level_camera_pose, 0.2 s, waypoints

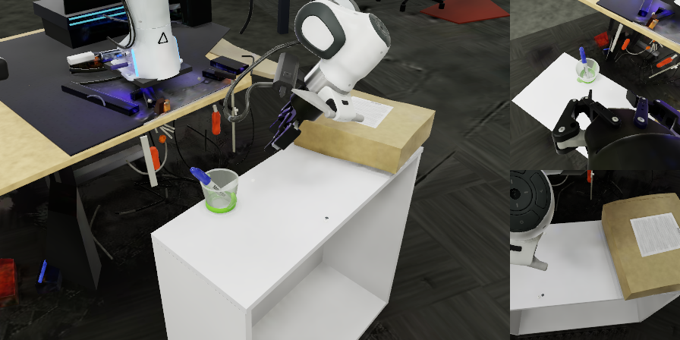R 33 576 959, -59 79 14, 16 -5 99, 80. Camera 726, 0 56 83, 100 0 0
R508644490441579514516495599080

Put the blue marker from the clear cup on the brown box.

R484644482444583500497498600068
